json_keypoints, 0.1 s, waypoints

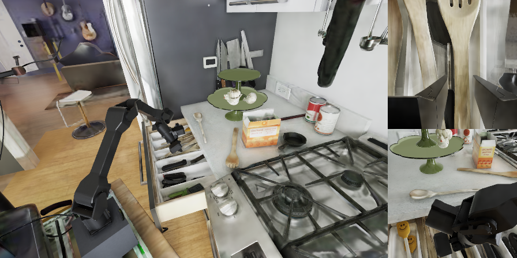R 461 207 -93, 36 -23 -90, -40 -91 7, 26. Camera 46 -485 544, 51 67 -54, 76 -65 -9
{"arm": {"points": [418.4, 234.1, 16.0, 470.6, 227.6, -94.3, 452.4, 185.6, -90.9]}}

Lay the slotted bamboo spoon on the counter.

{"arm": {"points": [419.2, 233.0, 8.8, 471.0, 226.9, -101.7, 453.2, 184.8, -98.2]}}
